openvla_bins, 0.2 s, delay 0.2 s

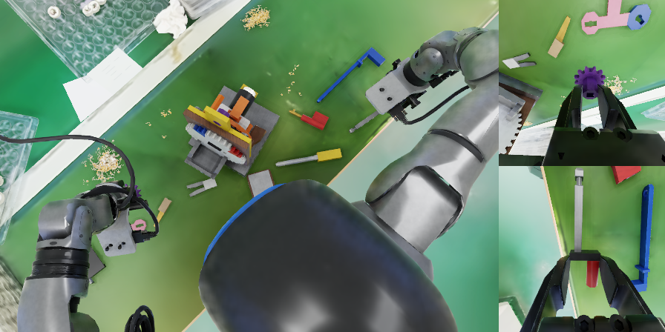R 266 -126 757, -19 31 93, -59 -80 15, 34. L -222 50 696, -3 -7 100, -99 15 -2, 17. Camera 765, 0 -19 -98

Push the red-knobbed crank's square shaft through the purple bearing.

111 124 124 148 106 129 0 139 126 125 134 149 108 0
